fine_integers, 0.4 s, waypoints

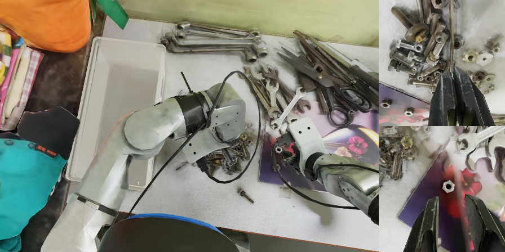R 252 -207 60, 38 25 -89, 53 -85 -1, 24. L 254 -55 47, 2 -4 -100, 82 57 -1, 0. Camera 98 -2 722, 26 4 -96, 14 -99 0
25231,-20717,6041,-28147,-8128,-6752,2387,25389,-5517,4724,14325,27550,-456,0

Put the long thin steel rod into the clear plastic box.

25230,-20717,6031,-28146,-8132,-6750,2359,25516,-5172,2300,14425,27479,-434,1500
